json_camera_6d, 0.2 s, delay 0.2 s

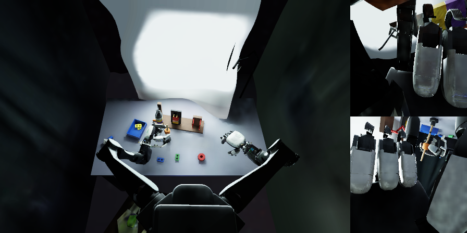R 319 191 1214, -66 54 52, 49 84 -25, 54, tips 42 116 75, 45 36 81, 22 79 11, 36 77 -2, 48 77 -19. L -49 95 1244, 96 -29 0, -25 -83 50, 36, tips 19 -104 81, 20 -41 83, 16 -73 18, 32 -72 8, 49 -71 -4. Camera 1248, 0 -51 -86
{"right": {"position": [0.319, 0.191, 1.214], "rotation": [0.572, -0.093, 0.815, 0.487, 0.838, -0.246], "gripper": 0.054, "thumb": [0.042, 0.116, 0.075], "index": [0.045, 0.036, 0.081], "middle": [0.022, 0.079, 0.011], "ring": [0.036, 0.077, -0.002], "little": [0.048, 0.077, -0.019]}, "left": {"position": [-0.049, 0.095, 1.244], "rotation": [0.144, 0.479, 0.866, -0.246, -0.830, 0.500], "gripper": 0.036, "thumb": [0.019, -0.104, 0.081], "index": [0.020, -0.041, 0.083], "middle": [0.016, -0.073, 0.018], "ring": [0.032, -0.072, 0.008], "little": [0.049, -0.071, -0.004]}}

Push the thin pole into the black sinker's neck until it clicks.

{"right": {"position": [0.319, 0.192, 1.214], "rotation": [0.572, -0.093, 0.815, 0.487, 0.838, -0.247], "gripper": 0.060, "thumb": [0.042, 0.116, 0.075], "index": [0.045, 0.037, 0.081], "middle": [0.022, 0.079, 0.011], "ring": [0.036, 0.077, -0.002], "little": [0.048, 0.077, -0.019]}, "left": {"position": [-0.049, 0.097, 1.245], "rotation": [0.147, 0.473, 0.869, -0.247, -0.833, 0.495], "gripper": 0.056, "thumb": [0.018, -0.107, 0.082], "index": [0.020, -0.038, 0.084], "middle": [0.016, -0.073, 0.018], "ring": [0.032, -0.072, 0.008], "little": [0.049, -0.071, -0.004]}}
